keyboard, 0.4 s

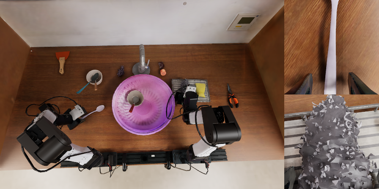R 281 889 353, 13 59 80, 99 0 -16, 87. L -346 897 192, 37 89 27, 58 1 -82, 40. Camera 915, 1 93 36, 100 -1 0

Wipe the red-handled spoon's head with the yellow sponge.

R> d5 r59 s6 i3 q1 L> d43 r62 w3 k2 q7 j2
